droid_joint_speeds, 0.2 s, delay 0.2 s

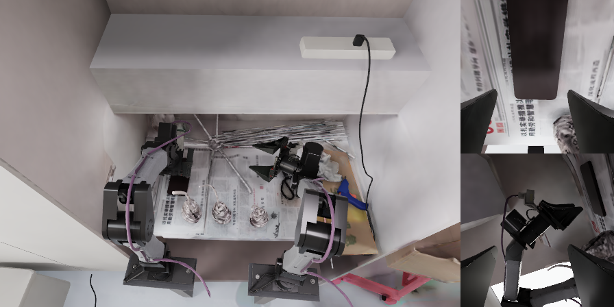R joints -9 94 41 28 -67 88, 355 -81 185, 49 86 -17, -39 5 -92, 87. L joints 1 92 60 -37 0 2, 325 206 75, 36 0 -93, -1 -100 0, 87. Camera -129 -23 977, 52 3 -85, 7 -100 1

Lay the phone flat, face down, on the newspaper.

[0.00, 0.00, 0.00, 0.00, 0.00, 0.00, 0.00, 0.03, 0.00, -0.01, 0.01, 0.02, 0.01, 0.00]
